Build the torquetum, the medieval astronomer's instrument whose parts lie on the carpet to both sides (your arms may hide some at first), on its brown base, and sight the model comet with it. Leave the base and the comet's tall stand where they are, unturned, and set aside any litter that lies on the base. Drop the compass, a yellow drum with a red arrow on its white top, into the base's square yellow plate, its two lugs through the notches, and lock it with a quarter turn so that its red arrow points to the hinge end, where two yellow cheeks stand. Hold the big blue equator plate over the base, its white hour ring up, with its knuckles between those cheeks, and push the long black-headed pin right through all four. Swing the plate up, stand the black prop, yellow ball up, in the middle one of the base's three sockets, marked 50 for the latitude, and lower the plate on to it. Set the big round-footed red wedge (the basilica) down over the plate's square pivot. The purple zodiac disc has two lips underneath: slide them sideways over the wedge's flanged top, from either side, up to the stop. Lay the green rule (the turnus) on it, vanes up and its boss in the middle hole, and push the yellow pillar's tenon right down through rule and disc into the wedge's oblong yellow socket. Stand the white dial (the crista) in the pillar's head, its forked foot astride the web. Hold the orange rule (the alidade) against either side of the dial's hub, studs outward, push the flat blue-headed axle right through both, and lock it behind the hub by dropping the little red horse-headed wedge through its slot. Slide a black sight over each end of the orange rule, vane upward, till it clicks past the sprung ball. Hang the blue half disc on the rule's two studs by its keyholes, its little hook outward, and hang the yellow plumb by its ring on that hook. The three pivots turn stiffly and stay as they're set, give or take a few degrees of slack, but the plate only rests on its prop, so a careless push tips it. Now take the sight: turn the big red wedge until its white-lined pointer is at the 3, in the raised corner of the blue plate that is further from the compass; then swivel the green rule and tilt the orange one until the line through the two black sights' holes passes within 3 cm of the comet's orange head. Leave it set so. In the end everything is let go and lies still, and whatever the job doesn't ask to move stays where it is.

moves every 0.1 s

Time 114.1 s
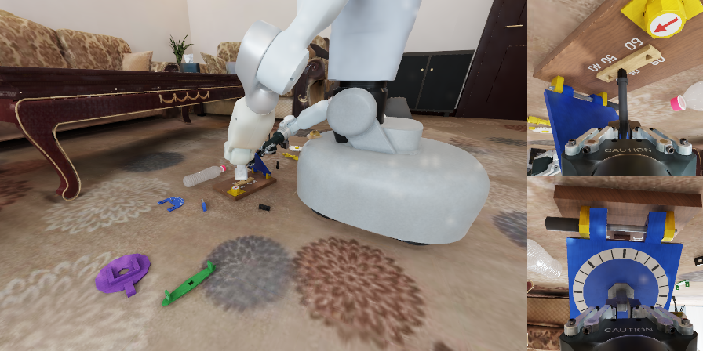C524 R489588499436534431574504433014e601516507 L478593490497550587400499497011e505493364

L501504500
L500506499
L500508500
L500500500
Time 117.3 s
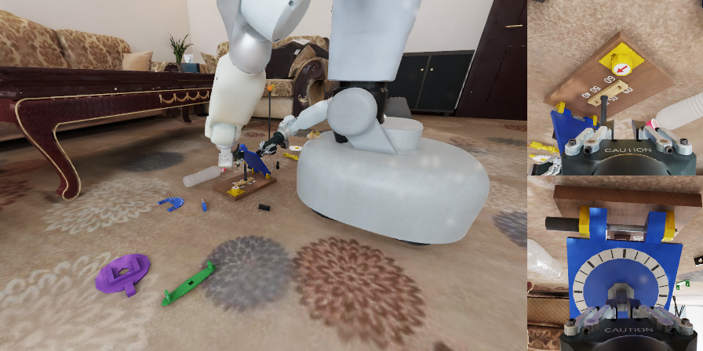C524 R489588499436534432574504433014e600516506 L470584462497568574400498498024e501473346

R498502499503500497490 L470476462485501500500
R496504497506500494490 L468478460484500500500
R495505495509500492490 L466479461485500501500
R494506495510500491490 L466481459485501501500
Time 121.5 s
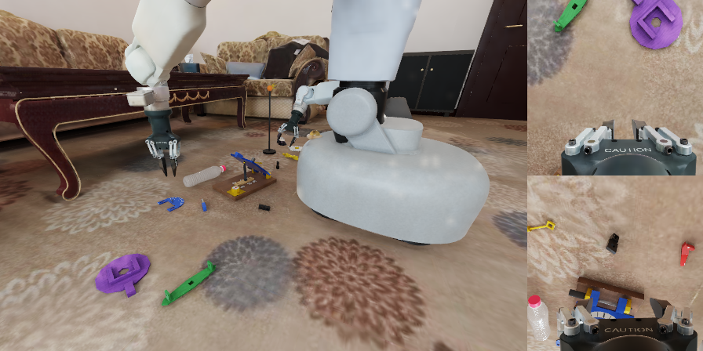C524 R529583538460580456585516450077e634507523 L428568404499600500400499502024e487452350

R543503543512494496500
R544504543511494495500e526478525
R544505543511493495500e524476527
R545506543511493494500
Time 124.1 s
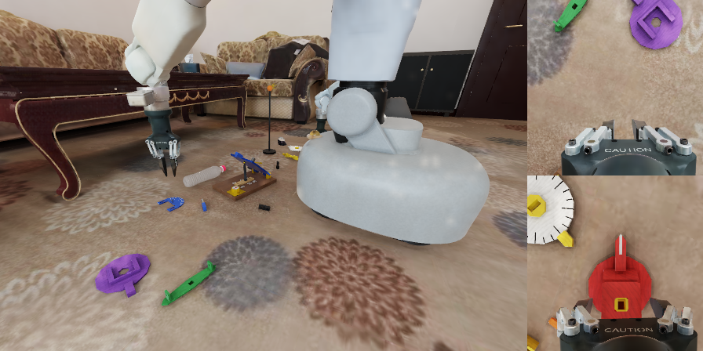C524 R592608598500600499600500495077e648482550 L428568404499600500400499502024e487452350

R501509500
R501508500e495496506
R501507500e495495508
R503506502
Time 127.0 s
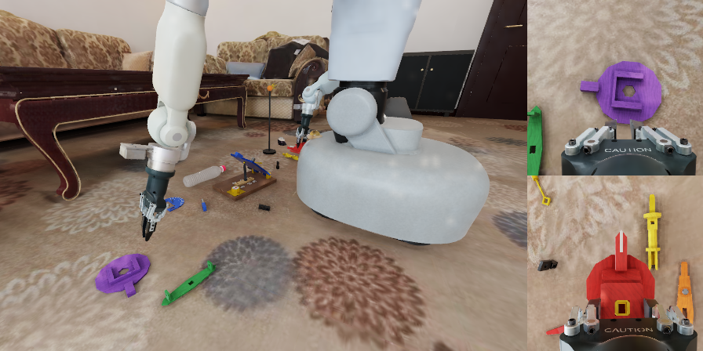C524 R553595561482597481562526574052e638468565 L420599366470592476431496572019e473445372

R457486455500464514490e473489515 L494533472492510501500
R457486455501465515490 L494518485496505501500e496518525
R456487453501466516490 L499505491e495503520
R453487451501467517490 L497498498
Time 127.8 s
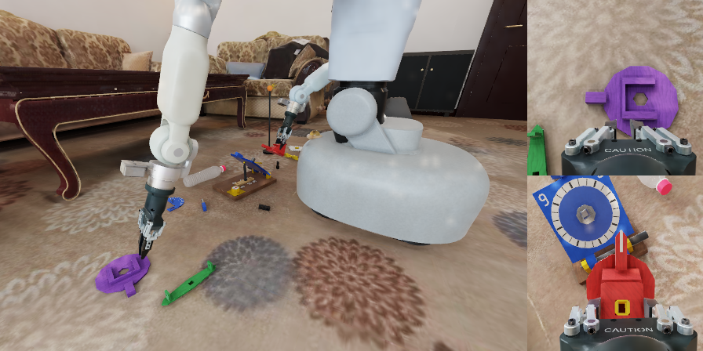C524 R519586528465586464463523590052e619468569 L419606360468591473435499576019e471452383

R454488453506470521490 L498499500
R457490455506473519490
R458491458506476518490
R465494466503487510490 Le496500520
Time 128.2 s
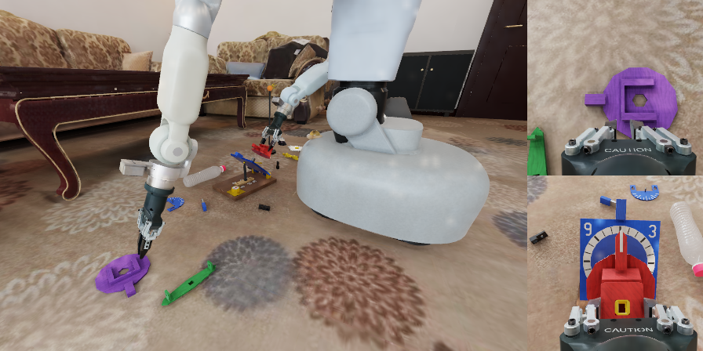C524 R501582511457579456427498568052e606472568 L418606360467590473435500576019e471452385

R472497474500497502490e481516489 Le496500522
R484498486e492512492 L498498501
R493498493
hold
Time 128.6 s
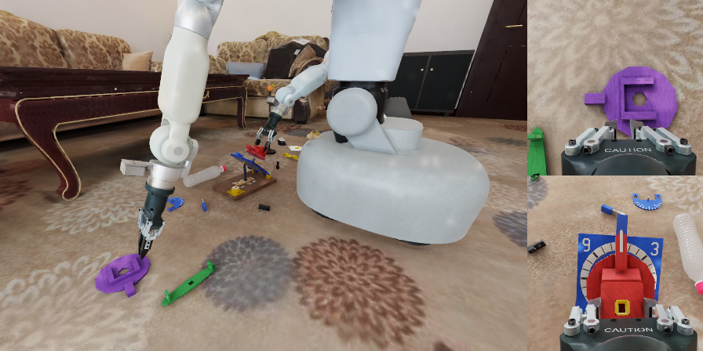C524 R494581505457579455425497566052e601476565 L418606360467591473436500577019e470452389

R499499498
R499499498
R498499498
R498498498
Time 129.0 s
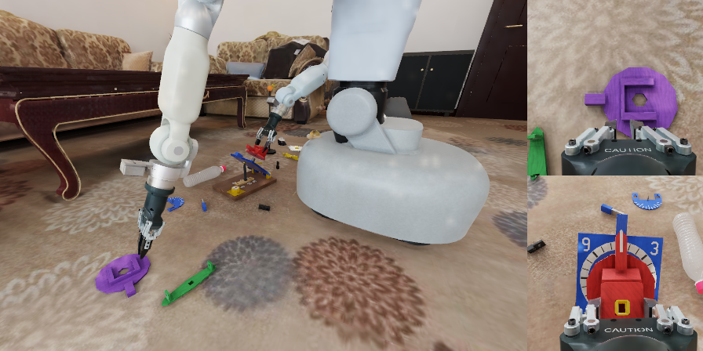C524 R494582505457579455425497567052e601476565 L418606360467590473436500576019e470452390

R499499498
hold
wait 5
R499502498
R499505497
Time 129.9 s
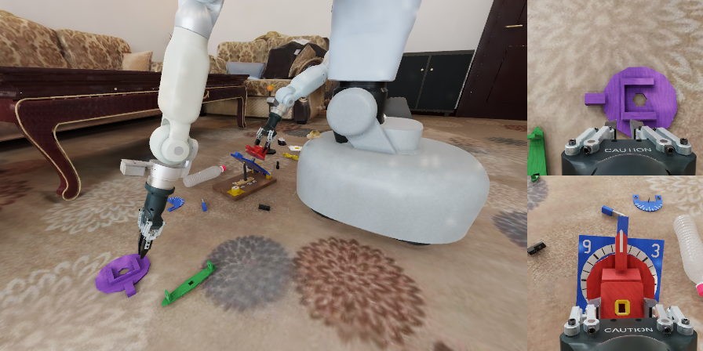C524 R494581504457578455425497566052e600476565 L418606360467590473435500576019e470452390

R499505498
R500506499501501499490
R499507499
R499506498
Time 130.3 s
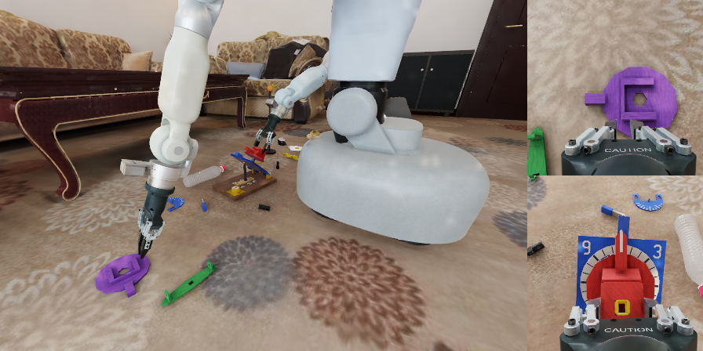C524 R493583502457578455426497567052e599478564 L418606360467590473435500576019e470452390

R499506500
R499506499
R499507498
R498507497
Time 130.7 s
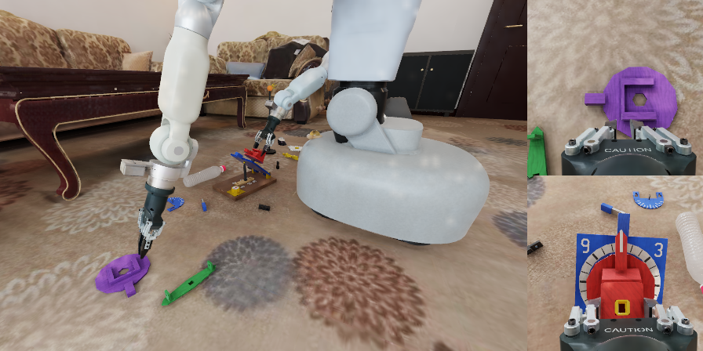C524 R492585502457579456426497567052e598479563 L418606360467590473435500576019e470452390

R497507497
R498505497
R498505497
R498506497
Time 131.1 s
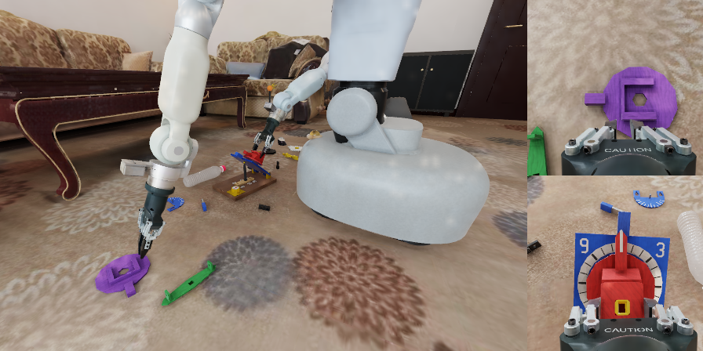C524 R491587501457579456426497567052e596480561 L418606360467590473435500576019e470452390

R498505497
R498505497
R497505497
R498505497
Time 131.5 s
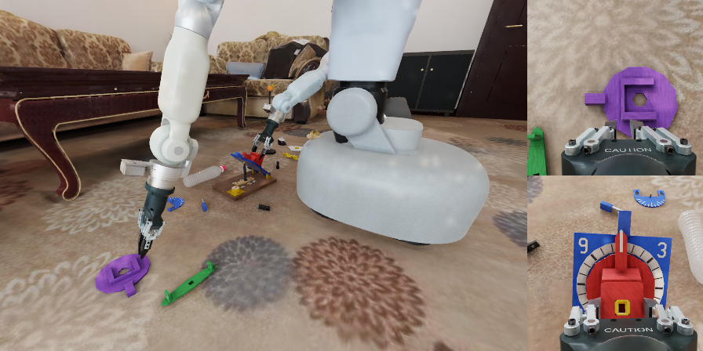C524 R490589500457579456426497567052e595481560 L418606360467590473435500576019e470452390

R500500500
R500500500
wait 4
R499502498
R498504497
R500500500
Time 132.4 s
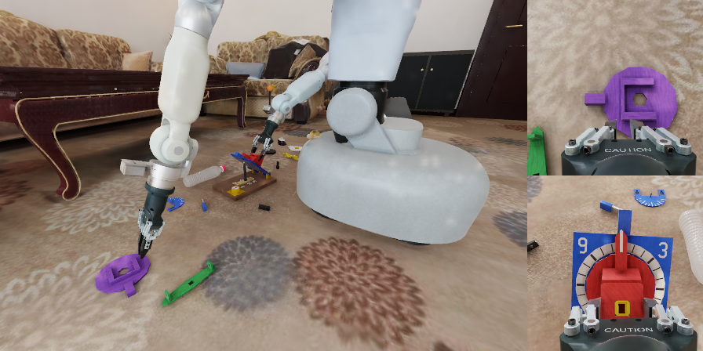C524 R490590499457579456426497567052e594482560 L418606360467590473435500576019e470452390

R500500500
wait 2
L492506494
L486512488
L488508488
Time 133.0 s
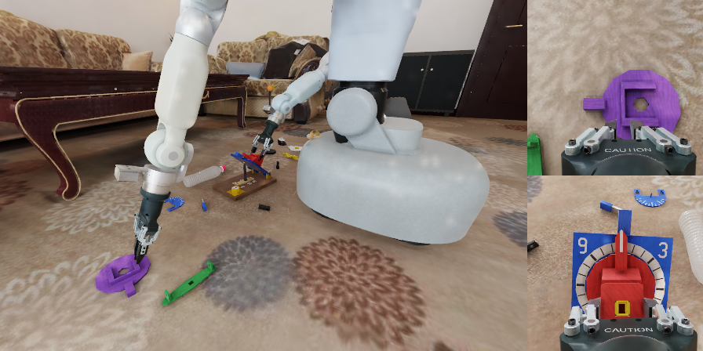C524 R490590499457579456426497567052e594482560 L416608358468591473436500576019e471456390

L489507491
L489509494
L490509492
L491506493
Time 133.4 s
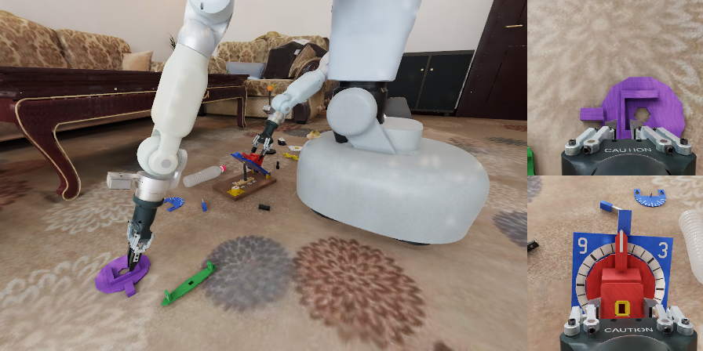C524 R490590499457579456426497567052e594482560 L412612355468591473436500576019e473462390

L493505495
L495505496
L496506497
L496506496
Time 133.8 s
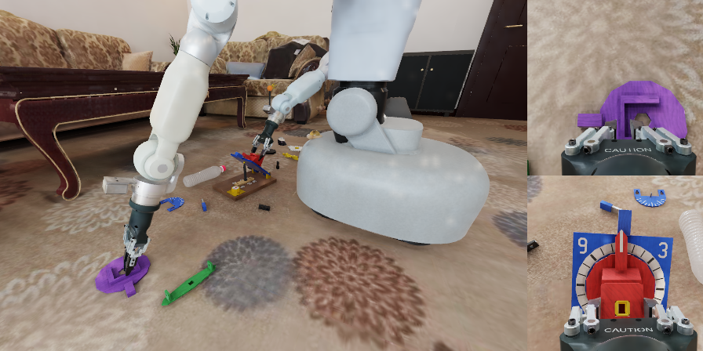C524 R490590499457579456426497567052e594482560 L410614354467591473436500576019e475466390

L497506496
L497504497
L499502499
hold
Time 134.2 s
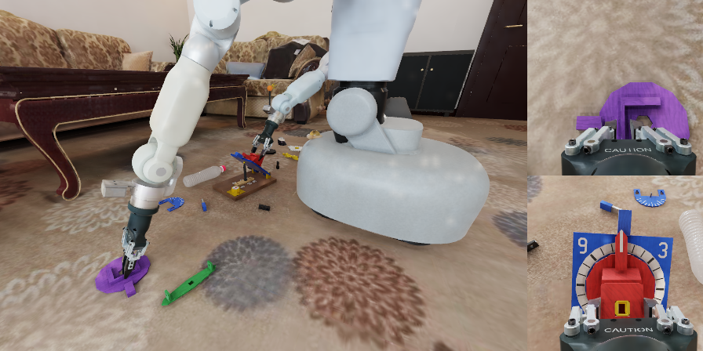C524 R490590499457579456426497567052e594482560 L409615353467591473436500577019e476468389

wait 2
L500501500
L500502499
L500503499
L500503499
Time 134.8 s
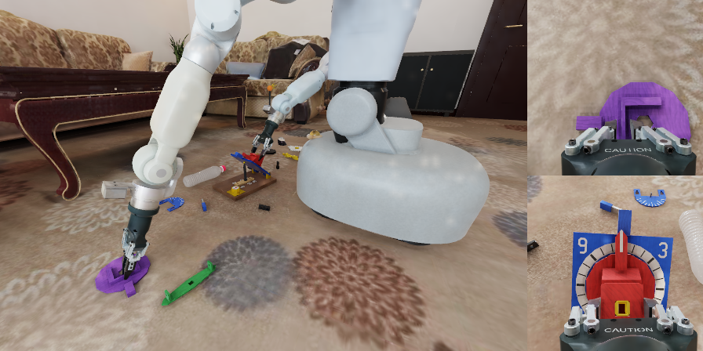C524 R490590499457579456426497567052e594482560 L409616353467590473435500576019e476469389

L500503500
L500503500
L500502500
L500500500
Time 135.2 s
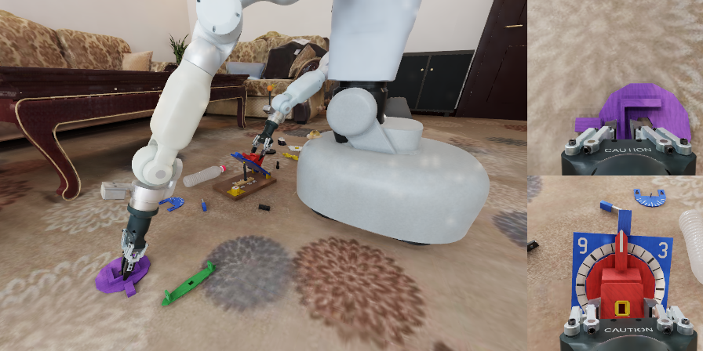C524 R490590499457579456426497567052e594482560 L409616353467590473435500576019e477471389

L500500500
hold
hold
hold
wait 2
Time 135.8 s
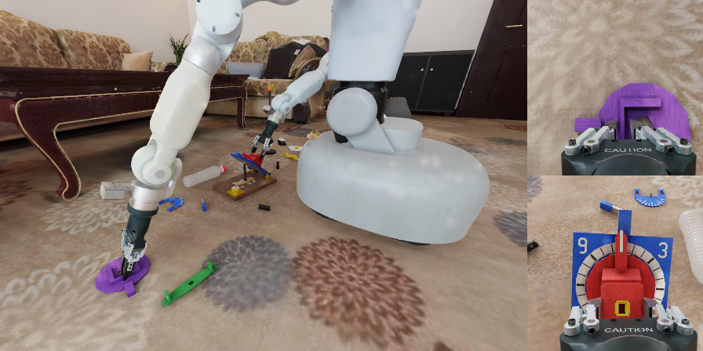C524 R490590499457579456426497567052e594482560 L409616353467590473436500576019e477471389

L500500500500500500481
L500500500500500500481
L500500500500500500490
hold
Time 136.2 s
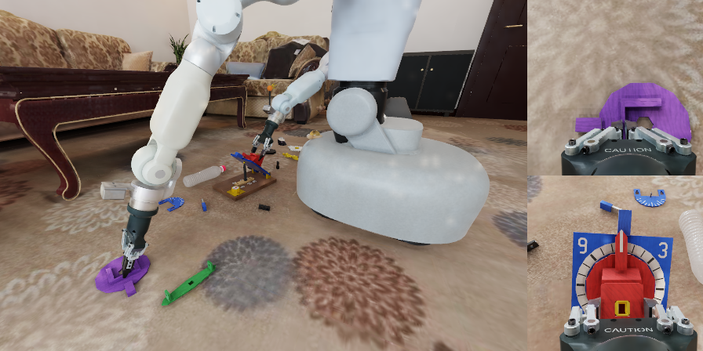C524 R490590499457579456426497567052e594482560 L409616353467590473436500576004e477471389

hold
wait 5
R500500500500500500517
R500500500500500500517
R500500500500500500515
